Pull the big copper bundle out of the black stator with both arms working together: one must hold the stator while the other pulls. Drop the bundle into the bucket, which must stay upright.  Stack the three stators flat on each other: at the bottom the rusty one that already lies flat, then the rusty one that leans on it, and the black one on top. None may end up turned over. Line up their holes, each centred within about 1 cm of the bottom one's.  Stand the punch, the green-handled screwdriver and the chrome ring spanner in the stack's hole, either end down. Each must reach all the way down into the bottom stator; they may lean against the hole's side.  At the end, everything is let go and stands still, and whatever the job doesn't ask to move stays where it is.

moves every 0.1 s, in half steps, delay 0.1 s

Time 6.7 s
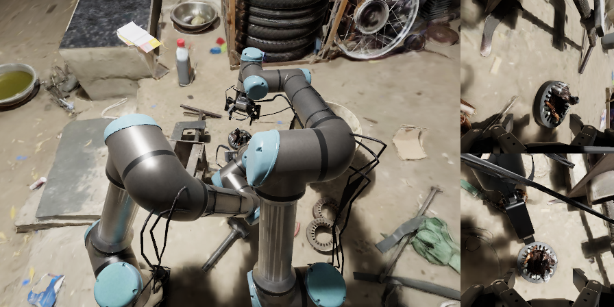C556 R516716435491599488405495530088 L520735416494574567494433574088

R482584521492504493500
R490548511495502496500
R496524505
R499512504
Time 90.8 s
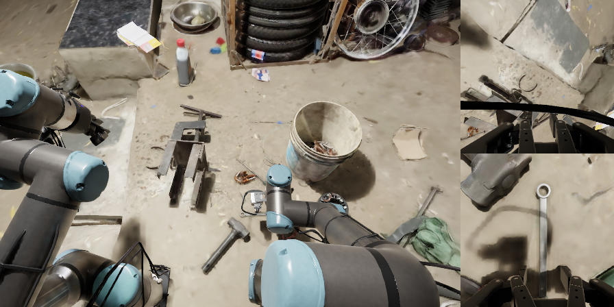C556 R549748343509600500498501600049 L414642368501587549440461570030

R500498500500500500460
R500498500500500500473
R500498500500500500480
R500498500500500500480
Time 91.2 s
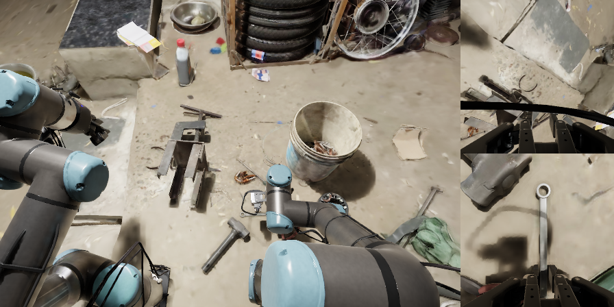C556 R549748343509600500498501600020 L414642368501587549440461570030

R500486500500500500480
R500474500
R501464503
R501456503
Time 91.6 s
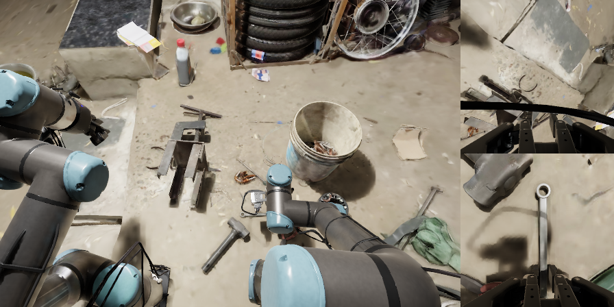C556 R549746343509600499498501600020 L414642368501587549440461570030

R501464503
R501462503
R501460503
R499456502
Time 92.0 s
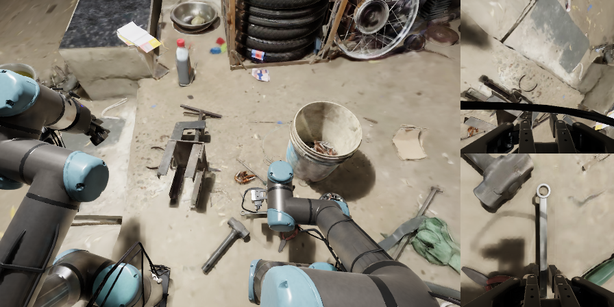C556 R549742343509600499498501600020 L414642368501587549440461570030

R499454502
R499462502
R499474502
R501484503
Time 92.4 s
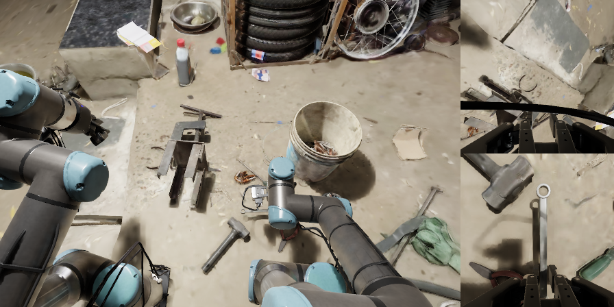C556 R549737343509600499498501600020 L414642368501587549440461570030

R502492501
R502496501
hold
hold
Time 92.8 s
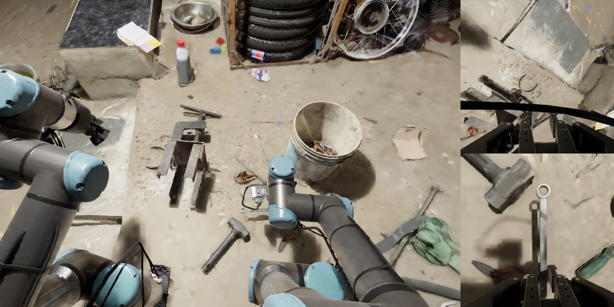C556 R549735343509600499498501600020 L414642368501587549440461570030

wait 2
R506498502
R523496500499502491490
R551490495496506482490
R584482491493512468490
R616470487489516455490
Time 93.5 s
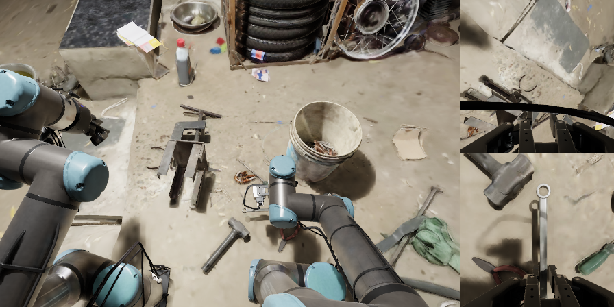C556 R551735343512599499499501600020 L414642368501587549440461570030

R645456483487520444490
R668436479484522432490
R684416476485524424490
R692394477486524418490
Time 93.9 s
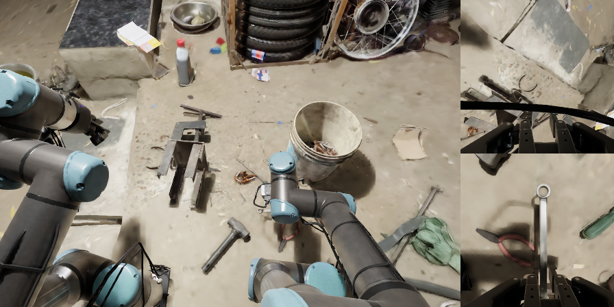C556 R568730341533594492508506600020 L414642368501587549440461570030

R694372478485522413490
R686354481486520410490
R675340488488516410490
R658332494489512413490
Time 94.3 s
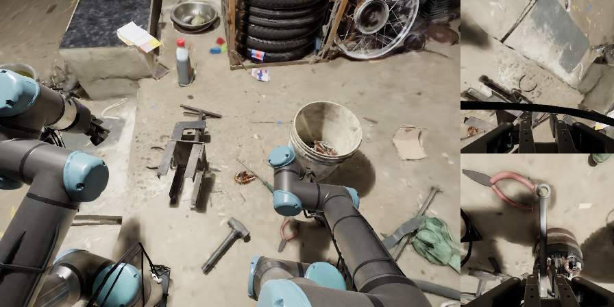C556 R591716338562576482520507598020 L414642368501587549440461570030

R636330501490508417490
R615338506491506426490
R593354509492504435490
R571378511494502447490
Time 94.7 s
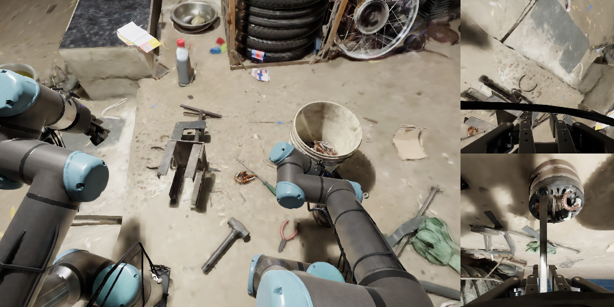C556 R609697337584550476526503597020 L414642368501587549440461570030

R548408509495500462490
R529440509498500476490
R515466506499500487490
R508482503498500493490
